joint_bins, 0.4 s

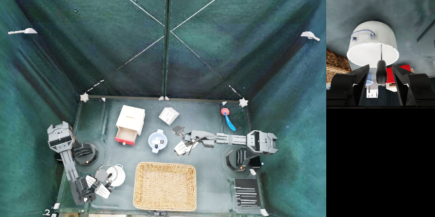R joints -9 -6 18 7 71 44, 15 -121 141, -10 13 -99, -60 78 17, 28. L joints -68 -8 35 29 90 -133, -150 296 107, 55 -31 -78, 53 85 3, 39. Camera -281 14 1317, 43 -1 -90, 4 -100 2

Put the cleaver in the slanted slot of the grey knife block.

128 128 128 128 128 128 127 128 128 128 128 128 129 0
